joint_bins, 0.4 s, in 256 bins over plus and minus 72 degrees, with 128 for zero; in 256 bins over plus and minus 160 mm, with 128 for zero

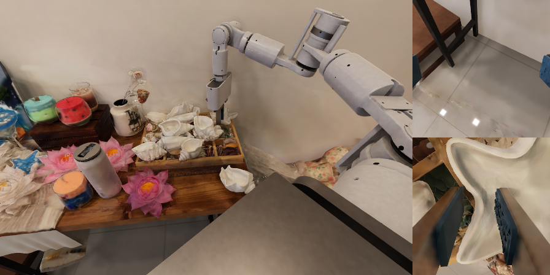R joints 8 57 6 -51 88 105 -10, 497 -462 58, -5 -2 -100, 46 -89 -1, 23. L joints -80 -90 106 -99 20 44 -22, 515 406 -263, 74 0 -67, 0 -100 0, 94. Torso joints 255. Base. Head -38 42. Camera 44 -35 510, 59 -46 -67, -61 -79 0

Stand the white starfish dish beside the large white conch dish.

127 128 128 128 128 127 128 64 128 128 128 128 128 128 128 255 128 128 128 128 128 128
